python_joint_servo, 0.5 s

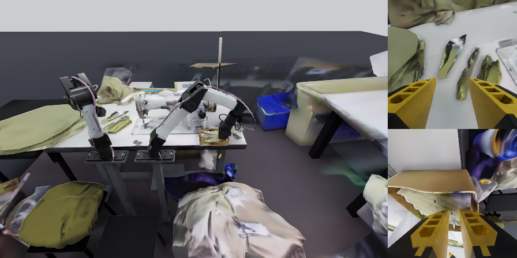R joints -79 131 106 -80 -12 17, 109 -496 47, 16 29 -94, -98 14 -13, 16. L joints 41 80 43 -24 36 46, 296 257 103, 68 -19 -71, -26 -97 1, 55. Camera -680 -323 712, 79 -2 -61, -2 -100 0
right.servo_j([-1.373, 2.293, 1.854, -1.389, -0.215, 0.290])
right.gripper.move(0.016)
left.servo_j([0.710, 1.401, 0.753, -0.415, 0.626, 0.799])
left.gripper.move(0.055)

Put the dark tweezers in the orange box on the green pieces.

right.servo_j([-1.364, 2.111, 1.923, -1.470, -0.170, 0.329])
left.gripper.move(0.056)
